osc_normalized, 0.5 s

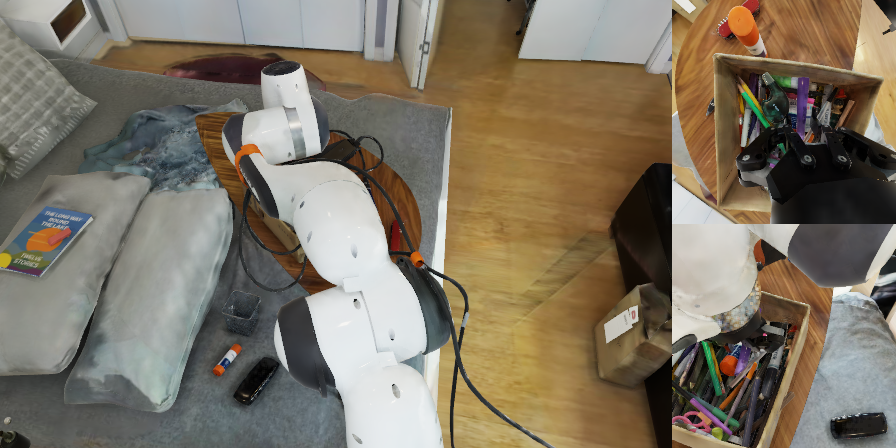R 696 69 73, -10 -6 -99, -61 80 1, 35. Camera -9 102 949, 59 -9 -80, -14 -99 0

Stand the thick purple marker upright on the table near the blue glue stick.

[-0.001, 0.000, -0.065, 0.000, 0.000, 0.000, 0.18]
